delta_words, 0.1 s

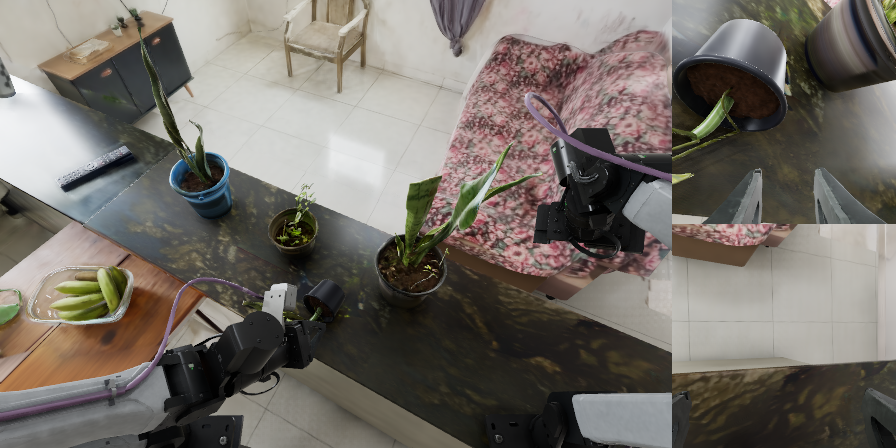R 437 492 333, 53 82 23, 81 -41 -41, 89. L -41 604 209, 60 58 55, 77 -61 -20, 26. Camera 692, 0 80 59, 100 0 0

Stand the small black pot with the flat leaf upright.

R right 0 open 1 L right 11 down 12 away 17 tipnear 1 cw 3 tipleft 1
